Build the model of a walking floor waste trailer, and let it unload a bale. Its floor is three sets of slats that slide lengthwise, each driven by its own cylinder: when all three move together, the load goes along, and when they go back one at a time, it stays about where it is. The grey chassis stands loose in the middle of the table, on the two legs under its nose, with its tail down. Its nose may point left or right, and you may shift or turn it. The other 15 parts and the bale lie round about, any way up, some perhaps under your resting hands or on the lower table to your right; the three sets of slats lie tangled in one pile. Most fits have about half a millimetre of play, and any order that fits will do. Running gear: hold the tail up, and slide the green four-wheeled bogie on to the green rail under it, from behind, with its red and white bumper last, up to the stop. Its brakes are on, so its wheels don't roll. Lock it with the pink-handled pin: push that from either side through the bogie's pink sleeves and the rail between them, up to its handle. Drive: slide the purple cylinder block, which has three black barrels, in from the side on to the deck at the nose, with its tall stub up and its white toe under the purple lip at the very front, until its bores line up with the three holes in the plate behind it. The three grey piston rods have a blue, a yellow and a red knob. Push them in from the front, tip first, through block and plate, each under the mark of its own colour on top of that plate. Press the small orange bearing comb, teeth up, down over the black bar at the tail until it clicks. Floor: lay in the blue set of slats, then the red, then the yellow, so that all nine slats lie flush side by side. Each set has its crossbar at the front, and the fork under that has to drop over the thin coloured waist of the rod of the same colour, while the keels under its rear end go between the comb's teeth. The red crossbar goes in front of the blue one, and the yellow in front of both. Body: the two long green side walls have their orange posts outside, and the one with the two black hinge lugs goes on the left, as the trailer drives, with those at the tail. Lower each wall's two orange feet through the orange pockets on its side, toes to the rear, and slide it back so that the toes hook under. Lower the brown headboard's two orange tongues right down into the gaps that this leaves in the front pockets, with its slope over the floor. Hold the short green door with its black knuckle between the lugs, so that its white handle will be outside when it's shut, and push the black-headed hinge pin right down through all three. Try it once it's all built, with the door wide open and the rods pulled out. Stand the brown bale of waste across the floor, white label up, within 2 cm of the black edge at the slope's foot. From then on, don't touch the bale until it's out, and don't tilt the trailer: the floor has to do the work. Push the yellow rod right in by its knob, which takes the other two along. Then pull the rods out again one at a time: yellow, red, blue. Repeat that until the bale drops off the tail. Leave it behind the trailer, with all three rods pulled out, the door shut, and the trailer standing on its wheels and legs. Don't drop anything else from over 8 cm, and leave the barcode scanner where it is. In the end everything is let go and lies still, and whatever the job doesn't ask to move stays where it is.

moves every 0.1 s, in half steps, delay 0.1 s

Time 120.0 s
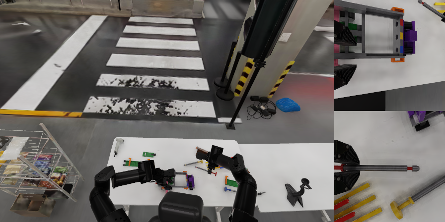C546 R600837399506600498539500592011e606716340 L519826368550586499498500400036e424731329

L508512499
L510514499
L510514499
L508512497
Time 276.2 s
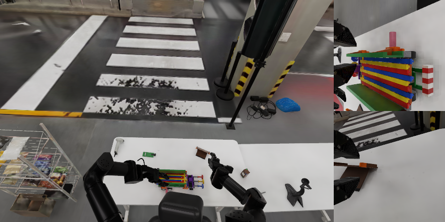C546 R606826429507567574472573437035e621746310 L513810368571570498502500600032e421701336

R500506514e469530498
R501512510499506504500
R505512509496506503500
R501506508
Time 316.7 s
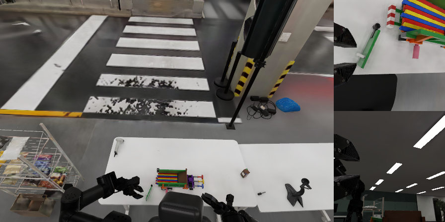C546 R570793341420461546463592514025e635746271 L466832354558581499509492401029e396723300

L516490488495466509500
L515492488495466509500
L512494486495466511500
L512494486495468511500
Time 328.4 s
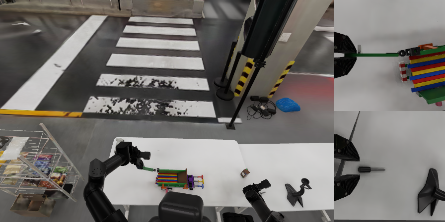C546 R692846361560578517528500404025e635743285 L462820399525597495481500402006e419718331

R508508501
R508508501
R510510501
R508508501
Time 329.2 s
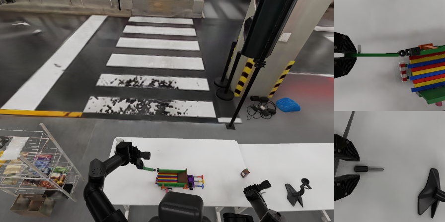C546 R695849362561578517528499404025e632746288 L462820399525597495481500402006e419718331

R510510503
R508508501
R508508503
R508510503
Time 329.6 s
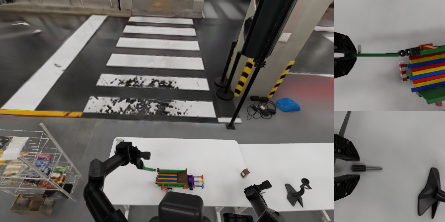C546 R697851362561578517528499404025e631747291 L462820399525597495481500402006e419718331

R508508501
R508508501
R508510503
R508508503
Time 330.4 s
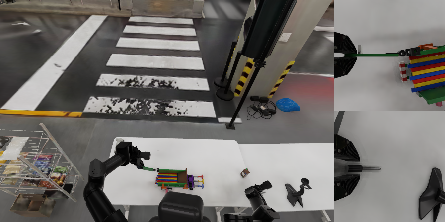C546 R700855363561578518528500404025e626749297 L462820399525597495481500402006e419718331

R510510503
R508508503
R506502499
hold
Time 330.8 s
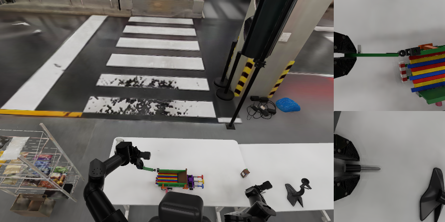C546 R701857363561578518528499404025e623750301 L462820399525597495481500402006e419718331

hold
hold
R502500500502502498475
R502500500502502498475
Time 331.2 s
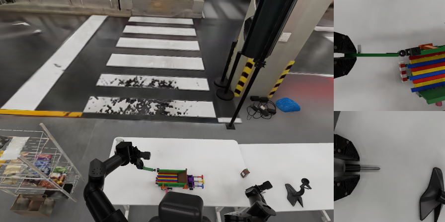C546 R701857363561577517528500404022e623750301 L462820399525597495481500402006e419718331

R498502500500500500483
R498500500500500500487
R498500500500500500487
R498502500500500500487
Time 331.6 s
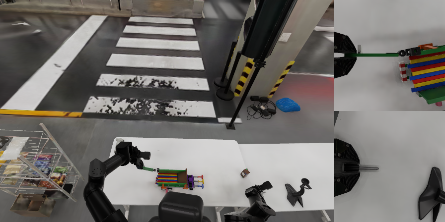C546 R701857364561577518528500404015e623750302 L462820399525597495481500402006e419718331

hold
hold
hold
hold
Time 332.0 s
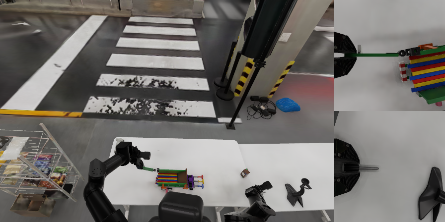C546 R701857364562577518528500404015e624750300 L462820399525597495481500402006e419718331

R496474499
R494448499
R475424505501500506490
R445422510502500512490
R419422513502500516490
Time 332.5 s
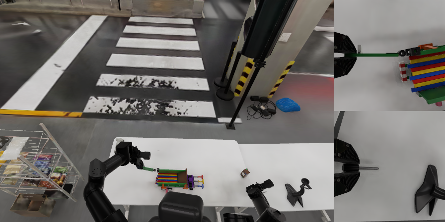C546 R697847362559579515526499403015e633744290 L462820399525597495481500402006e419718331

R411426510500500518490
R407428513500500518490
R411426510500500516490
R407430511500502518490e519468477
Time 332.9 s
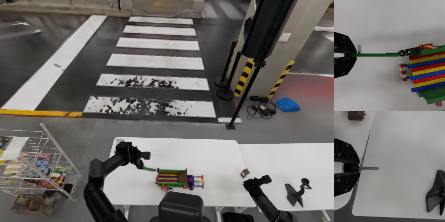C546 R679833363549586514524502403015e642734282 L462820399525597495481500402006e419718331

R407432513498502518490e512476484
R417444515500502516490
R431452515502502514490
R437462511500502512490
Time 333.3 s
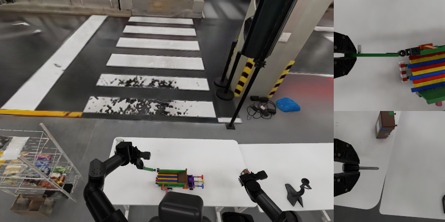C546 R661822365537592511522503403015e644729279 L462820399525597495481500402006e419718331

R463472509501500506490
R459476514503500508490
R445474513500502512490
R431470515500502514490
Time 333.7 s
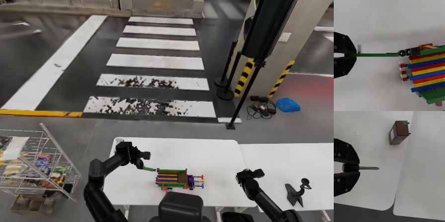C546 R650818365531595510521503402015e644729279 L462820399525597495481500402006e419718331

R458476516503502508490
R457480514501502508490
R443478514500504512490e498500516
R428476520502502514490e497500521
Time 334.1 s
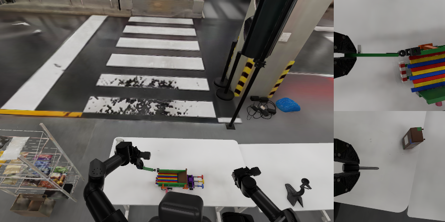C546 R639814367523597509519504402015e643731280 L462820399525597495481500402006e419718331

R457482512501500506490
R455484512499500508490
R441482512500502512490
R428478518502502516490e495504523
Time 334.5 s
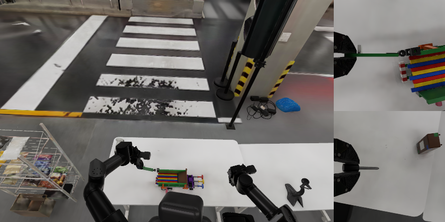C546 R628811369516598508518505402015e642732284 L462820399525597495481500402006e419718331

R455484512501502510490e503488522
R459482512501502506490
R445480513499502510490
R425478516500502514490
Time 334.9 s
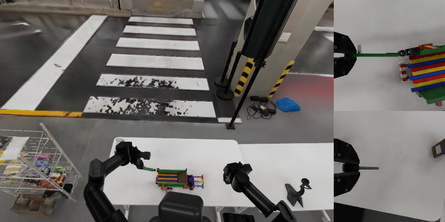C546 R617808371508599507516506401015e641732287 L462820399525597495481500402006e419718331

R455484512501502510490e499490524
R455484512501502510490e502484526
R451480513499502508490
R429478516500502512490
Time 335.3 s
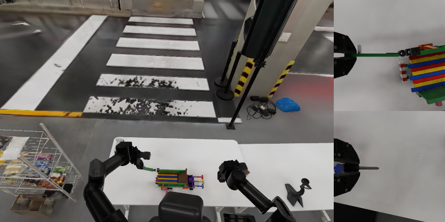C546 R606805373500600506514506401015e640733291 L462820399525597495481500402006e419718331

R453484512499502508490
R455484512499502510490e497488525
R443482514500502512490e496488531
R435476515500502512490
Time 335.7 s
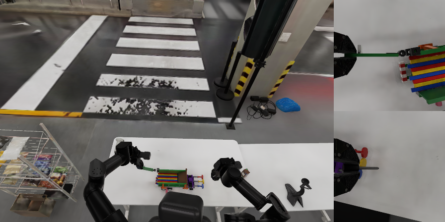C546 R594802375492600505512506401015e637736296 L462820399525597495481500402006e419718331

R455484510501502508490
R455484510501502508490
R443482512500502512490e490494530
R429478516500502514490e487492536
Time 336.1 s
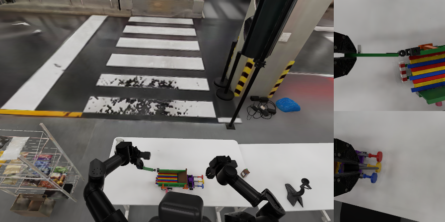C546 R583799376484599504510506401015e634737301 L462820399525597495481500402006e419718331

R461484511501502506490
R455484510501502508490
R443482512500502512490
R427478514498502516490e476504533
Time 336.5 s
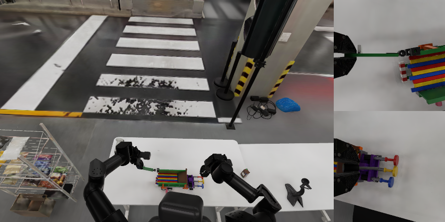C546 R572796378477597504508506401015e631737306 L462820399525597495481500402006e419718331

R457484512499502510490e489492524
R461484513501502506490
R445484513499504510490
R429480514500502514490
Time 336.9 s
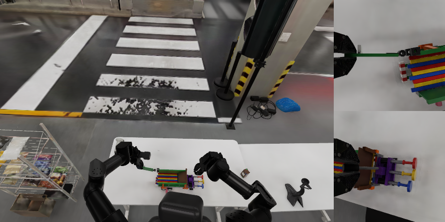C546 R561793380469595503507506400015e627738311 L462820399525597495481500402006e419718331

R459486510499502508490
R459486514499504510490
R444486516500504512490
R430484518500504514490
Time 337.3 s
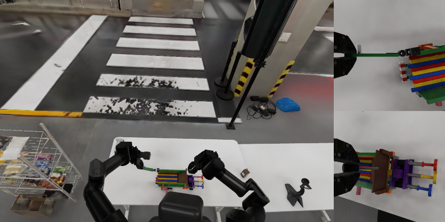C546 R549791381462592503505505400015e622741315 L462820399525597495481500402006e419718331

R457488514499502508490
R459494514499502510490
R444496518500504512490
R428496518498504514490
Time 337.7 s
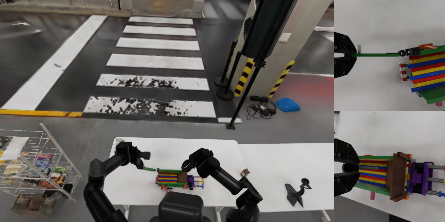C546 R538789384454589503503505400015e615744318 L462820399525597495481500402006e419718331

R457498514499504508490
R460500518499504508490
R446504521500504512490
R430506520498502516490e442532504
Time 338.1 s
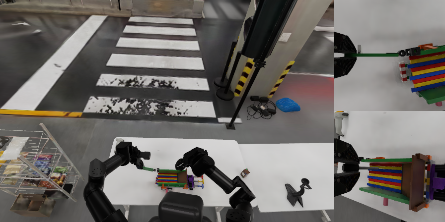C546 R526789387447585503501504400015e608748321 L462820399525597495481500402006e419718331

R461506513499502508490e459524497
R461510513497504508490
R446510521498504512490
R432514521498504514490
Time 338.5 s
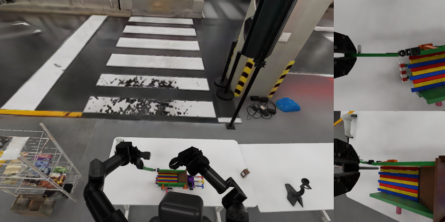C546 R515791390441581503500503400015e599752322 L462820399525597495481500402006e419718331

R462510515499504508490
R462512515497504508490
R454512520499504510490e453514498
R450512515497502510490e451514497
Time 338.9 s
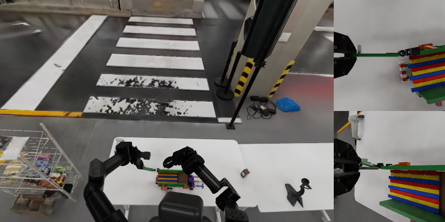C546 R504793393435576503498503400015e591754322 L462820399525597495481500402006e419718331

R463510513497502508490
R480508513499504506490
R487512510
R493518507
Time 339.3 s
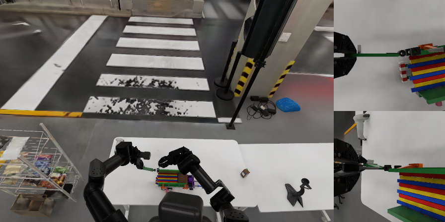C546 R497795395431572503497502400015e584756322 L462820399525597495481500402006e419718331

R495518505500500502490
R494518503
R496516503
R497514505498502502490
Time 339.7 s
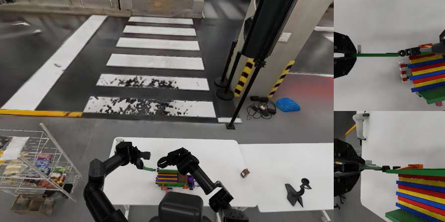C546 R495798395430571503497502400015e582757322 L462820399525597495481500402006e419718331

R495514505
R497512505
R501504504
R503502504
